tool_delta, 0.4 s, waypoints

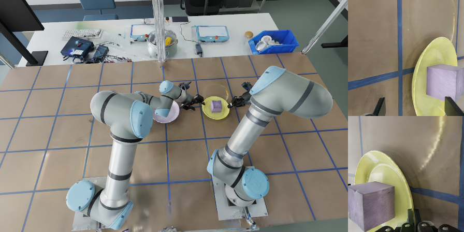R 370 1010 655, -69 72 -5, 72 69 5, 4. L 163 988 641, 70 72 5, 71 -70 6, 78. Camera 1038, 0 87 50, 100 0 0

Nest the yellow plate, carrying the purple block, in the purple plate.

R500500500500500500496 L498502537501500500436
